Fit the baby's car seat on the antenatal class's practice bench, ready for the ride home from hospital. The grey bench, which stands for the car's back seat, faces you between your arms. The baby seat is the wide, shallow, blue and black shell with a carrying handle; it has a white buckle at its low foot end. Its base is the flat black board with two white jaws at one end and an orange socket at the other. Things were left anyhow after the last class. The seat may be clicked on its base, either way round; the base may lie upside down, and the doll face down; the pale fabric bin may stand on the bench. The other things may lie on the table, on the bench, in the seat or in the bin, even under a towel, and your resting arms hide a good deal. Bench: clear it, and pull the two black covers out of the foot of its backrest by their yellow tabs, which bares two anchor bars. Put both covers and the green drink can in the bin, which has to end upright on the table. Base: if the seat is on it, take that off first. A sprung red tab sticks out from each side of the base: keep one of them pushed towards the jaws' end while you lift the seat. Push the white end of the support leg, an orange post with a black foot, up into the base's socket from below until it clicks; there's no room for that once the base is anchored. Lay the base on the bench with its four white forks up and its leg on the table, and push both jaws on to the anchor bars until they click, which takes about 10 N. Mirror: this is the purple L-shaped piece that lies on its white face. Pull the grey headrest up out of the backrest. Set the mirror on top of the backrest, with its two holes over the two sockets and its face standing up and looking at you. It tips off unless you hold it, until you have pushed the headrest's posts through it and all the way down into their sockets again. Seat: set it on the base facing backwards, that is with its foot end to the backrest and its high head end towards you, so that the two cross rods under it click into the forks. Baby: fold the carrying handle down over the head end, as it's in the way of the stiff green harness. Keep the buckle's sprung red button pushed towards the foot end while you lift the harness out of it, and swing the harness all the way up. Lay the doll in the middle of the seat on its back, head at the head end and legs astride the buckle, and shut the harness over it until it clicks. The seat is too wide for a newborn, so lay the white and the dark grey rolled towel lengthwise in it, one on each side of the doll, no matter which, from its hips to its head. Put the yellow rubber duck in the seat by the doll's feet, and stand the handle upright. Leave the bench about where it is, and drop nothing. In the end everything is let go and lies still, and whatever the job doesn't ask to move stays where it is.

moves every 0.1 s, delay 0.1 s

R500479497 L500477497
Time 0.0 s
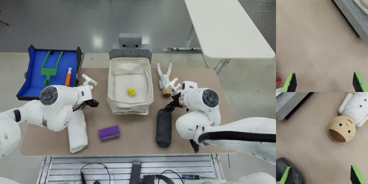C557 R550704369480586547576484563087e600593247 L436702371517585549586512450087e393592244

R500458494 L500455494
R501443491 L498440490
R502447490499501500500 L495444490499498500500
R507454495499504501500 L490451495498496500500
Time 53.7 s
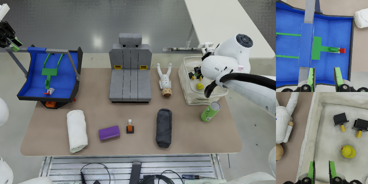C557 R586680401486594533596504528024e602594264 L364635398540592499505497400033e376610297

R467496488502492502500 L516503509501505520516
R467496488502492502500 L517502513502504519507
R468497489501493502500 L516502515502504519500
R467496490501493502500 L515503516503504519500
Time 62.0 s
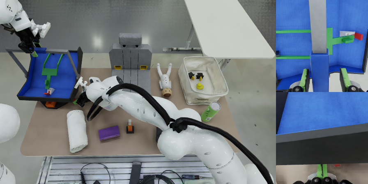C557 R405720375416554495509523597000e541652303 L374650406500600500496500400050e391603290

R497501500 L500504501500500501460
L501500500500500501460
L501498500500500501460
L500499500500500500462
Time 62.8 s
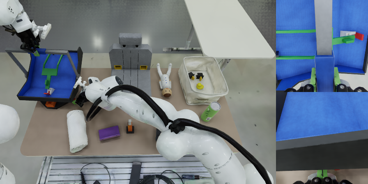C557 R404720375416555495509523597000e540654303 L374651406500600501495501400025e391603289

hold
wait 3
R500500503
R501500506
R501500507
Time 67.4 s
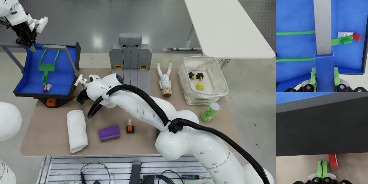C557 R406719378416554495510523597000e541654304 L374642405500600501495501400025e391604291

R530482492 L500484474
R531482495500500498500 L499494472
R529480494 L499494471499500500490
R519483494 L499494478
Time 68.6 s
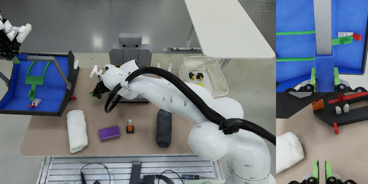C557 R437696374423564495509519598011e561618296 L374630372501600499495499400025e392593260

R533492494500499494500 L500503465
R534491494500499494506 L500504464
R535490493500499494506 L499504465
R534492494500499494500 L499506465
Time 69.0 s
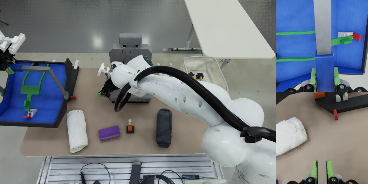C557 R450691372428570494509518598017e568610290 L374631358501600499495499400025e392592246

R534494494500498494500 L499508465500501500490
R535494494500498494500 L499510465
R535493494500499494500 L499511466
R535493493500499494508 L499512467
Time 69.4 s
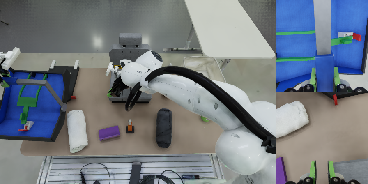C557 R464688370434575494508516598020e575604284 L374633343501600498494498400025e392594231

R535494493500499494508 L500514467
R536495494500499494507 L499515467499500501490
R536495494501499494500 L499519470
R535495494500499494500 L499521473
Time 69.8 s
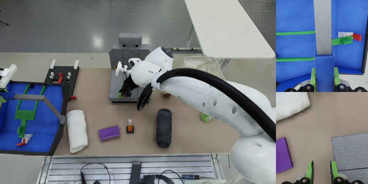C557 R478685368440580494508514599028e581600278 L374639330501600498494498400025e393598218

R535496494500499494500 L499524475
R535496495500499494505 L499528485
R535496494501499495505 L499533496
R536496493500499495510 L500527503
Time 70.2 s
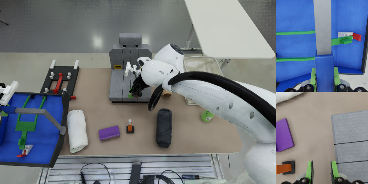C557 R492683367446584494507512599031e586597272 L374649322501600497494498400025e393602208

R537496493500499494506 L500517501
R535497494500499494500 L500506498
R535497494500499494500 L500504498
R537497494500499494500 L500503500
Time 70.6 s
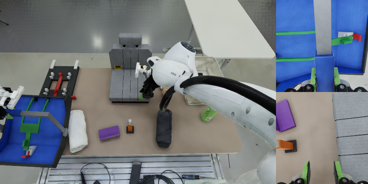C557 R506681364452588494506510599039e591594266 L374655322501600498494498400025e393603207

R536496495501499494500
R535497494501499495508
R535498493500499494508
R537498494500499494507
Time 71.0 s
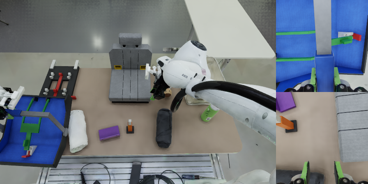C557 R520680363459591495505508600044e596593260 L374655322501600498494498400025e393603207

R536497495500499494500
R536498494500500495500
R536498494500500494500
R536497494501499494505
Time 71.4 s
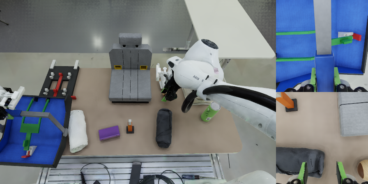C557 R535679361466594495504507600047e599593254 L374655322501600498494498400025e393603207

R535497494501499494505
R536498494500499495507
R537499494500499495500
R536498494500499494505
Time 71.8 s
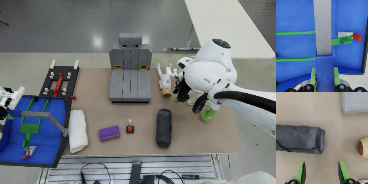C557 R549678359473596496503505600054e602593249 L374655322501600498494498400025e393603207

R536498494501499494500
R536498494500499494505
R537499494500499495500
R536499494500499495517
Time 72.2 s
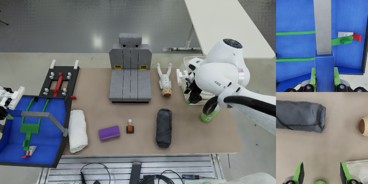C557 R563677357480598497501504600060e604593244 L374655322501600498494498400025e393603207

R536498494501500494514
R536498494501500494512
R536499494500499494500
R537500494500499495500
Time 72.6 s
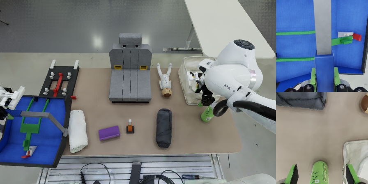C557 R578676355488599498500502600075e606594239 L374655322501600498494498400025e393603207

R537499494500499495500
R533499494501499495500
R528499495500500495500
R522500496500500496500
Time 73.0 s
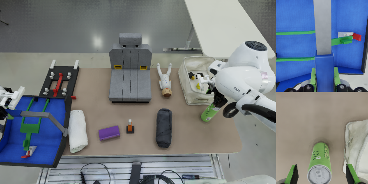C557 R591676354494600499498501600075e607595236 L374655322501600498494498400025e393603207

R514500498
R512499498
R512499498500500498500
R514500497
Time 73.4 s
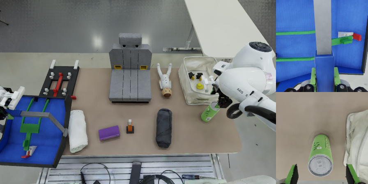C557 R597676353497600499498501600075e607595235 L374655322500600498494498400025e393603207

R511500497500500498500
R509500498
R509499499500500498500
R510500499
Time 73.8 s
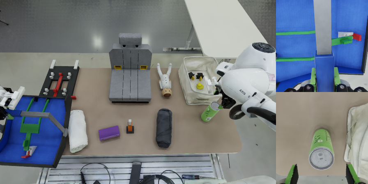C557 R600676352499600500497500600075e607595234 L374655322500600498494498400025e393603207

R510500498500501498500
R507500498
R503499499
hold
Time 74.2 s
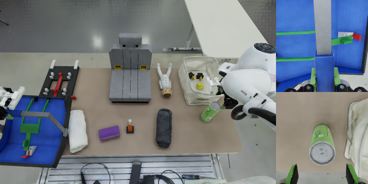C557 R603676352500600500497500600075e607595233 L374655322500600498494498400025e393603207

hold
hold
hold
hold
hold
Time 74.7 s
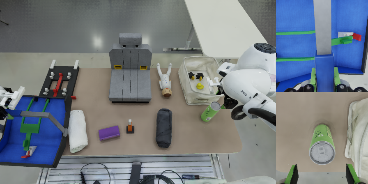C557 R603676352500600500498500600075e607595233 L374655322500600498494498400025e393603207

hold
R501515500500498500500 L500500500500501500520
R501530500500496500500 L500499500500501500520
R501541501 L500499500500500500520
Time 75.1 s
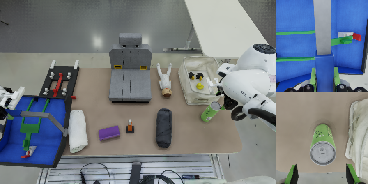C557 R603679352501600499496501600075e608595233 L374655322500600498493498400028e393603207

R500538502 L501502499499500499513
R500523502 L501490500
R500513501 L500472501
R500508501 L499459501
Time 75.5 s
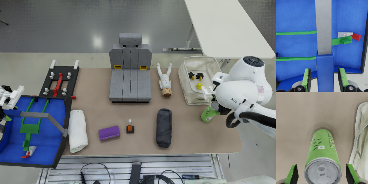C557 R603692352501600499494501600075e607594237 L374652322501600498493498400045e393603208

R500506500 L500476500
R500504501500500500460 L500484511500496500511
R501501501500500500460 L500483519500493500511
R501500501500500500460 L500486529500489500509
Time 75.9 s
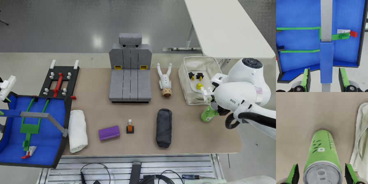C557 R603694352501600500494501600068e607594237 L374641325501600499497499400051e393600212

R500501500500500500460 L501499532498487500500
R500500500500500500460 L502512535499486500500
R500500500500500500460 L501511534500486500500
R500487500500500500460 L501511531501486500500
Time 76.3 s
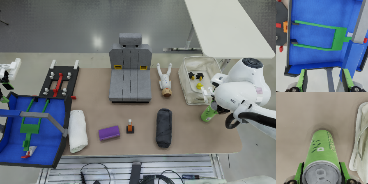C557 R603694352501600500494501600056e607594237 L374641338501600498516498401056e394595224

R500473500 L500513531500486500500
R500461500 L501516531500486500500
R499461498 L501516531500486500500
R499480499 L501518530500486500500
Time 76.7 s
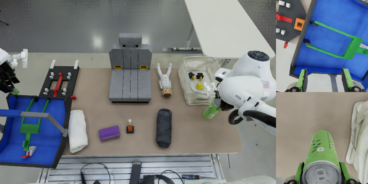C557 R604683352501600500494500600055e608595235 L373647350501600498537498407056e394593235

R499494500 L501519529500487500500
R499501500 L501520529500487500500
L501520528500486501500
R499497501 L501521527500486501500
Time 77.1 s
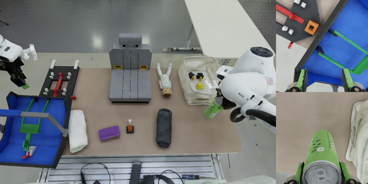C557 R603681352501600499494501600055e608595234 L373655362501600499555498416056e393592245

L501522527500486500500
L500523526500486500500
L500523526500486500500
L501523525500486500500
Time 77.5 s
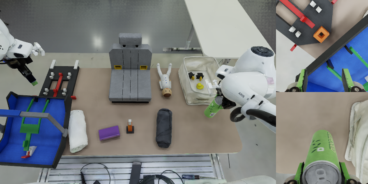C557 R603680352501600500494501600055e608595234 L373665372501600499571499430056e393592255

L501525525500486500500
L500525524500486500500
L501525524500486501500
L501525524500486501500
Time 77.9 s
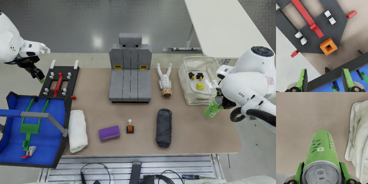C557 R603680352501600499494501600055e608595234 L373675382501600499584499447056e392594265

L500526524500487500500
L500526523500487500500
L500526522500486500500
L500527522501486501500
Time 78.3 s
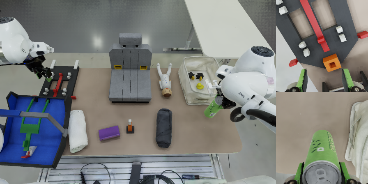C557 R603680352501600499494501600055e608595234 L373686391500600499594499465056e391597275

L501527522501486501500
L500517513500492500500
L500514511499494500500
L499513511500492500500
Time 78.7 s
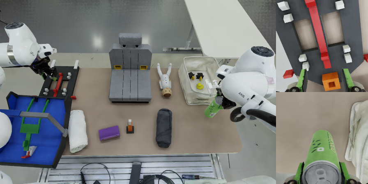C557 R603680352501600500494501600055e608595234 L373695398500600499598500480056e390600284

L500518513500491500500
L501513509500495500500
L500507506500496500500
L500506505500496500500
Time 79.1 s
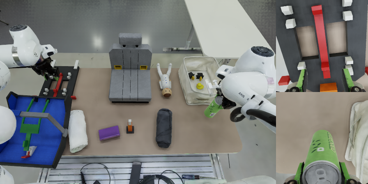C557 R603680352501600500494501600055e608595234 L373700402500600499600500490056e390602288

L500510506500496500500
L500509507500496501500
L500506506500497501500
L500506505500497500500
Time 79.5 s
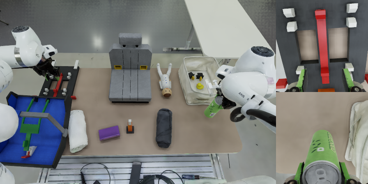C557 R603680352501600500494501600055e608595234 L373703404500600500600500496056e390604290

L500507504500497500500
L500507505500497500500
L500504503
L500502502
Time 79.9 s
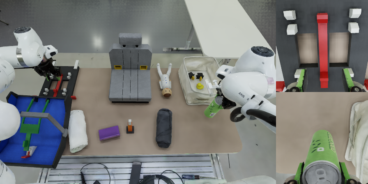C557 R603680352501600500494501600055e608595234 L374705405500600500600500500056e390605292

hold
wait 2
R496486503 L499508500
R492472506 L499515499
R489462508 L499520500
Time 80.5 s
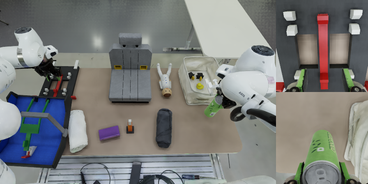C557 R602677353501600500494500600055e608595234 L373707405500600499600500500056e390605293

R493477505 L500513500
R495481507499501500490 L500511500
R494476510 L500514500
R491463513 L500520500
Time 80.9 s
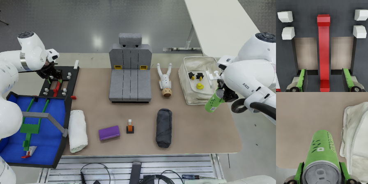C557 R599666355500600500494500600055e607595235 L373713405500600499600500500056e389606294

R494476508 L500514501
R497481511499502500490 L500510500
R497478515 L500510500
R495466519 L500516500
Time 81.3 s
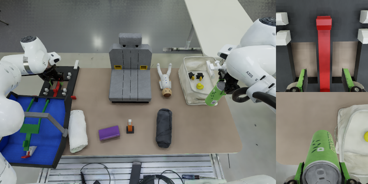C557 R597655359500600500496500600055e606594239 L373718405500600499600500500056e389608296

R496477512 L500512501
R499483515 L500507501
R502481522 L500505500
R502476525 L500507500
